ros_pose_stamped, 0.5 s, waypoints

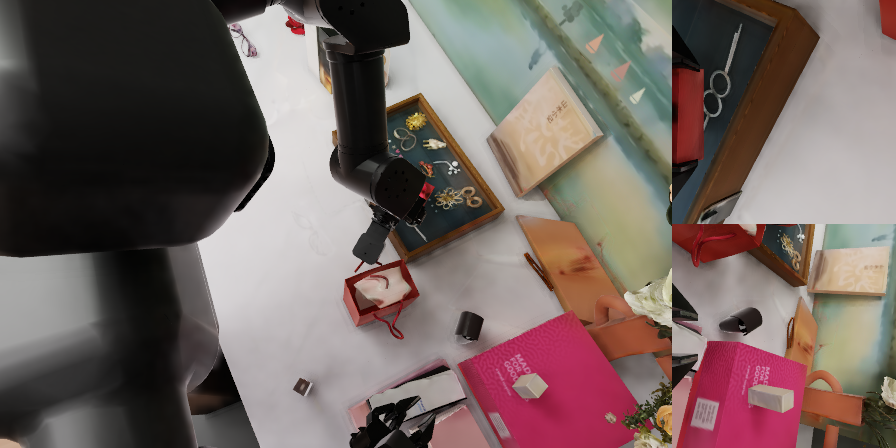R 264 -246 204, 80 29 -53, 34 -94 0, 25. L 421 129 62, 30 22 -93, -60 80 0, 65. Camera 150 -193 936, 13 36 -93, 94 -34 0
right_pose: {position: {x: 0.2637, y: -0.2461, z: 0.2040}, orientation: {x: -0.861, y: -0.152, z: -0.479, w: 0.083}}
right_gripper: {position: 0.0250}
left_pose: {position: {x: 0.4208, y: 0.1291, z: 0.0624}, orientation: {x: -0.312, y: 0.931, z: 0.060, w: 0.181}}
left_gripper: {position: 0.0650}

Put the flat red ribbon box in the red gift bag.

right_pose: {position: {x: 0.2635, y: -0.2461, z: 0.2037}, orientation: {x: -0.860, y: -0.152, z: -0.479, w: 0.083}}
right_gripper: {position: 0.0258}
left_pose: {position: {x: 0.3929, y: 0.0962, z: 0.2475}, orientation: {x: -0.391, y: 0.916, z: -0.088, w: 0.011}}
left_gripper: {position: 0.0551}
